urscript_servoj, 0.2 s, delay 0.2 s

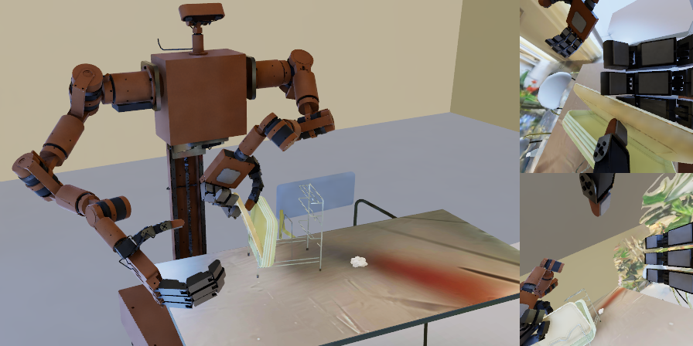R joints 141 -53 -137 -69 -128 -24 -60, 688 -328 297, -12 80 59, -20 -60 78, 98, tips -132 -37 143, -203 -147 123, -181 -179 119, -155 -205 106. L joints -143 -109 -53 53 -60 -110 -49, 399 -36 199, 89 -4 -45, -21 -92 -33, 0, tips -141 70 116, -116 86 109, -68 86 95, -46 109 84. Camera 1903 -788 939, -83 45 -34, 48 88 0
servoj([2.4598, -0.9296, -2.3994, -1.2063, -2.2264, -0.4160, -1.0472]) # right
rq_move(36) # right
set_thumb([-0.132, -0.037, 0.143]) # right
set_index([-0.203, -0.147, 0.123]) # right
set_middle([-0.181, -0.179, 0.119]) # right
set_ring([-0.155, -0.205, 0.106]) # right
servoj([-2.4999, -1.9032, -0.9218, 0.9265, -1.0538, -1.9176, -0.8618]) # left
rq_move(255) # left
set_thumb([-0.141, 0.070, 0.116]) # left
set_index([-0.116, 0.086, 0.109]) # left
set_middle([-0.068, 0.086, 0.095]) # left
set_ring([-0.046, 0.109, 0.084]) # left

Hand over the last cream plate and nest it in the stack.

servoj([2.4630, -0.9261, -2.4098, -1.2023, -2.2121, -0.4097, -1.0575]) # right
rq_move(38) # right
set_index([-0.204, -0.148, 0.122]) # right
set_middle([-0.182, -0.179, 0.119]) # right
servoj([-2.5010, -1.9029, -0.9215, 0.9261, -1.0558, -1.9162, -0.8613]) # left
rq_move(227) # left
set_thumb([-0.137, 0.070, 0.118]) # left
set_index([-0.119, 0.090, 0.116]) # left
set_middle([-0.083, 0.103, 0.111]) # left
set_ring([-0.059, 0.126, 0.100]) # left
